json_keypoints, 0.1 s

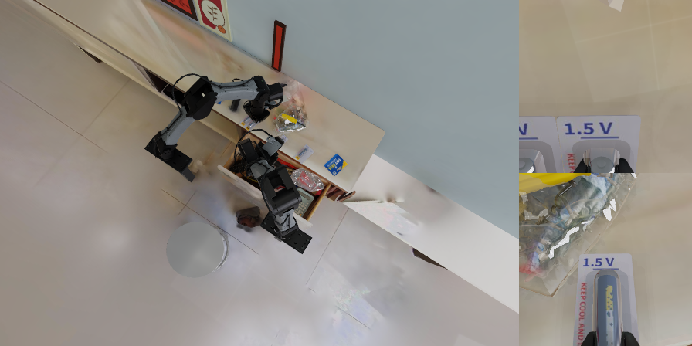R 285 -78 491, 85 -13 -51, -19 -98 -7, 11. L 351 74 455, -12 2 -99, -22 -98 1, 11. Camera -124 -261 1690, 21 14 -97, 55 -83 0
{"right": {"points": [183.0, -62.4, 552.0, 288.2, -63.2, 492.3, 282.3, -93.2, 490.2]}, "left": {"points": [365.5, 72.0, 574.5, 347.4, 59.0, 455.6, 354.1, 89.3, 455.3]}}

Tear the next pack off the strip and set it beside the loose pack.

{"right": {"points": [195.9, -100.5, 536.4, 298.4, -105.6, 473.4, 295.6, -125.4, 473.7]}, "left": {"points": [364.8, 73.5, 574.3, 348.6, 67.8, 455.1, 352.9, 87.3, 455.3]}}
